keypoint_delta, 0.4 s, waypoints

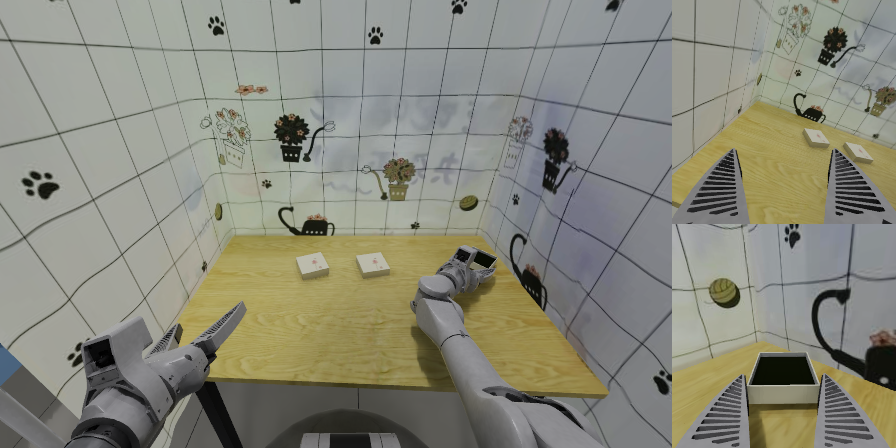R 449 566 684, 69 26 67, 69 3 -72, 95. L -238 412 340, -1 34 94, 94 -31 13, 118. Base. Camera 596, 0 52 86, 100 1 0

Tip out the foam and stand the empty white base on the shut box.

R480470487458483513468527548 L500500500
